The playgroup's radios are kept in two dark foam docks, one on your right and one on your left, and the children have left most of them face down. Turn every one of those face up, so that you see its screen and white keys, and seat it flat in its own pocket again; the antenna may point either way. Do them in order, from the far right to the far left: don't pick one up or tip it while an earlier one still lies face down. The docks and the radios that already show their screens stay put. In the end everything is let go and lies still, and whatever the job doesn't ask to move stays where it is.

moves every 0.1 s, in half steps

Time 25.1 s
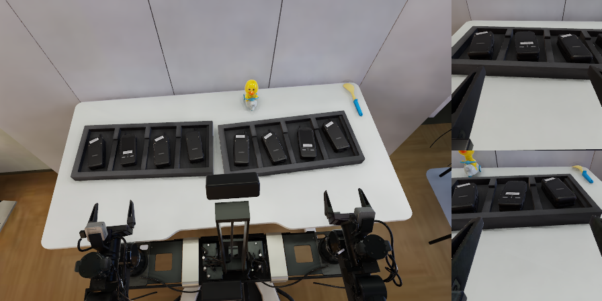C560 R580691325496501600600501504097 L413690317491500600600499509096

R500486504490500495475 L502474506501504492464
R499472508481500491475 L505446510501508484464
R499466514479500491487 L511426521501510482478
R499470518480500493500 L510424527501510480495
R499474518480500493500 L508428531499510480500
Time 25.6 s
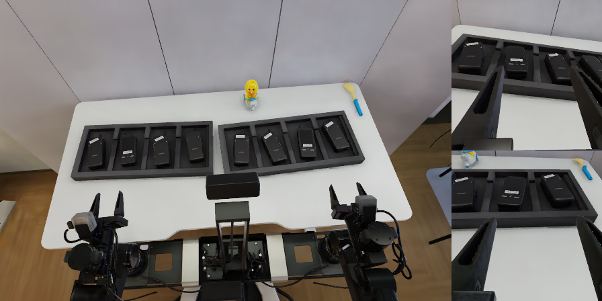C560 R580684328496514599600496505073 L413677321495500600599484505061

R499484512488500495500 L509456521499508490500
R501484514488500495500 L516458525499510490500
R501484520484500495500 L514448533499506484500
R498478526482498493500 L517432541501508480500
R501486518486500495500 L512456531499506488500
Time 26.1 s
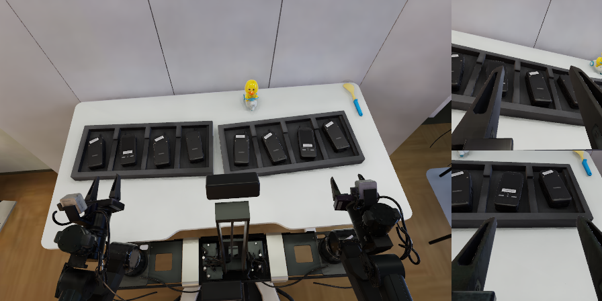C560 R580680332497525597600493505073 L416665328500500600596471500061

R499488520486498495500 L516462533499508490500
R500486528484498495500 L523454542499510484500
R502482534480498495500 L525444552499508482500
R509490523486502497500 L520464537499508490500
R516490527488506497500 L526468538499508490500
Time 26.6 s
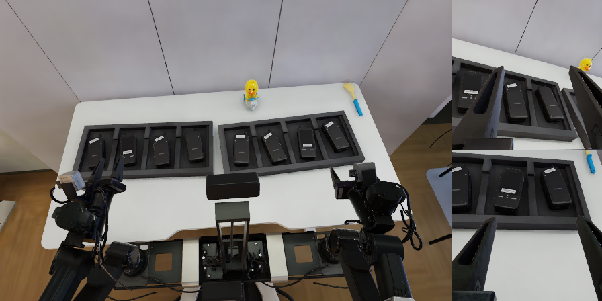C560 R580676338496536593599490508073 L420655337506500600591460495061

R508492533484500495500 L527462546499504484500
R505488542480498497500 L545454555499512482500
R502494528486498497500 L532472538497508490500
R504496530488498497500 L532476540497506490500
R506498538484498497500 L541470547499508484500
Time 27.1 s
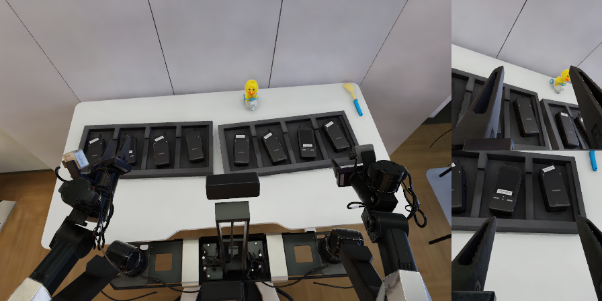C560 R581674345496547588599488511073 L427647346511500599585448491061

R507498549480498497500 L551468555499510484500
R506500532486498497500 L536482538499506492500
R506502534486498499500 L538486536497506490500
R509504541484498499500 L549480543497506486500
R513506553480498497500 L561476552497508484500
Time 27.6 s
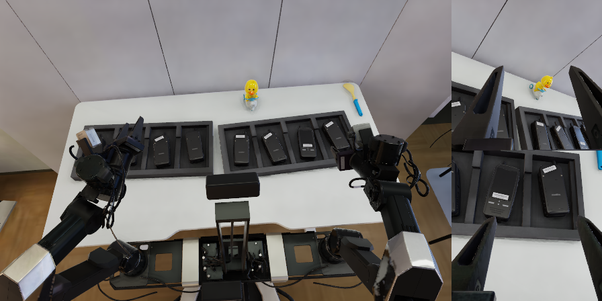C560 R582673355495558581598489515073 L437642357515500599577437488061

R510508535486500499500 L544488537499508490500
R510510537488498499500 L544492535499506492500
R511512541484498499500 L556490538497506488500
R515516553482498499500 L569488545497508486500
R510514535488498499500 L548496531497506492500
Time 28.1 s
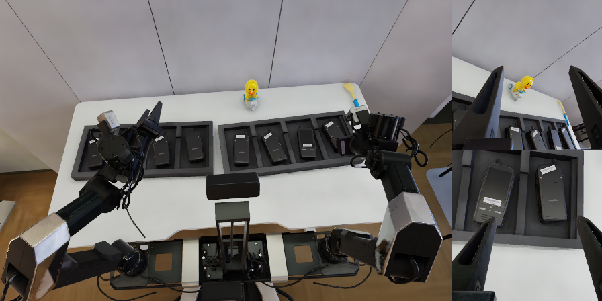C560 R585676365494567574598490518073 L449639365520501598570430486061

R512516533488498501500 L550500529497506492500
R514520539486498501500 L560496532499506486500
R517524549484498501500 L574498537497508486500
R510522533486498499500 L552504527497506492500
R512520531488498499500 L553506523499506492500
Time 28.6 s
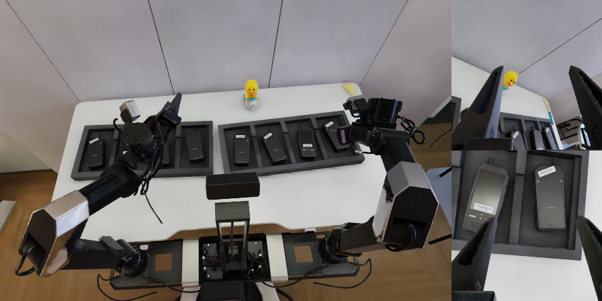C560 R587680373491574566597492521073 L461639372524501597562423485061

R514524535488498501500 L563504524499506488500
R517532543484498503500 L576508527497508486500
R512526529488498501500 L555510520497506492500
R514526529490498501500 L555512516496506494500
R516528531488498501500 L565508516497506488500
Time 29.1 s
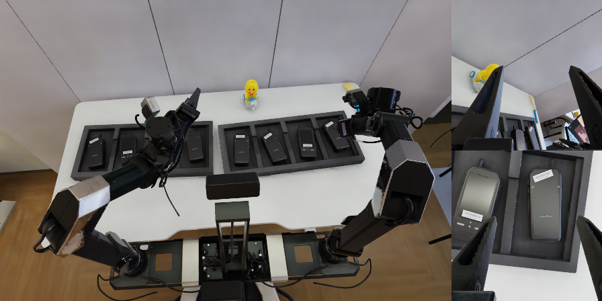C560 R590685381489580559597496524073 L475641377528500596553417485061

R518536537486498501500 L573512517497506488500
R512530527488498501500 L555514514496504494500
R509522519492500501500 L548512509498504494500
R509518515 L542508507499504492500
R507516512496498502500 L540510505498504494500
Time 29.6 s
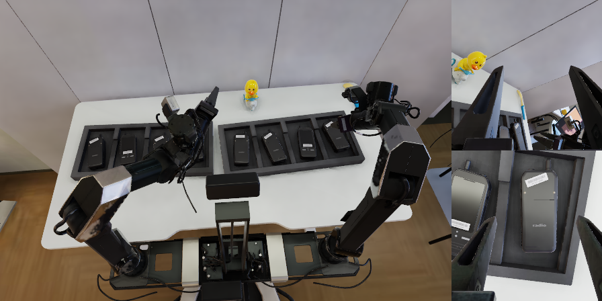C560 R592690386487583554597499525073 L487644379531501595547413486061

R507516510 L534508504498504496500
R507514510496500500500 L530504502498504494500
R506512506 L524502502
R504510506496500500500 L520502501
R504510506 L518502501500502496500
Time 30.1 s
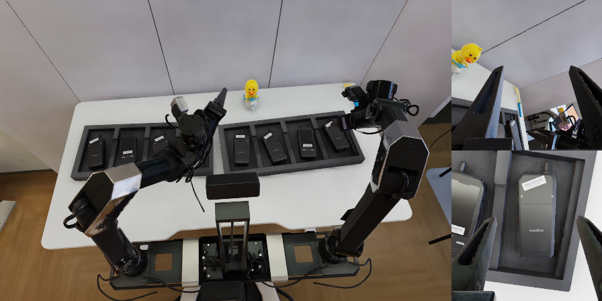C560 R593692388486584552597500525073 L492646380532501595544411486061

R506510506496500500500 L518502501
R506510506 L520500501500502496500
R504508504 L516498501
R502506500 L508498501
R502506500 L504496500
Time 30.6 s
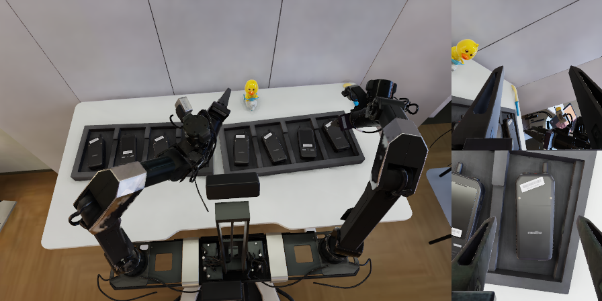C560 R594693389486585551597500525073 L494646380533501595543411486061

R502506500 L504496498
R502504500 L502496498
R502504500 L502496498
L502496500
hold
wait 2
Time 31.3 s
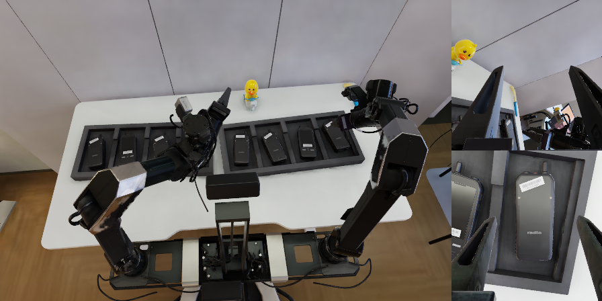C560 R594693389486585551597500526073 L494646380533500595542411486061

hold
R500528506494498500500 L512508495498502498500
R499554510488498497500 L525516492498502496500
R497576516484498497500 L537526488496502494500
R491578519484498497500 L543534487496504494500
R491550513490498497500 L531528490
